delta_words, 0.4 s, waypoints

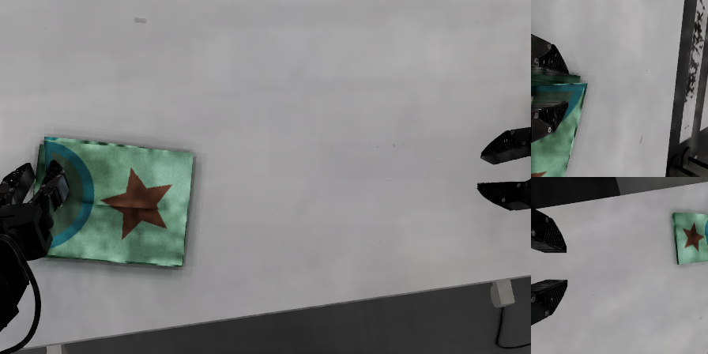R 279 996 277, -56 82 11, 20 0 98, 31. L -306 1109 307, 5 66 75, 98 -16 8, 30. Camera 1161, 0 96 26, 100 0 0

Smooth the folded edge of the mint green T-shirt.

R right 0 tipaway 0 open 1 L left 2 up 65 near 15 tipaway 1 cw 1 open 3
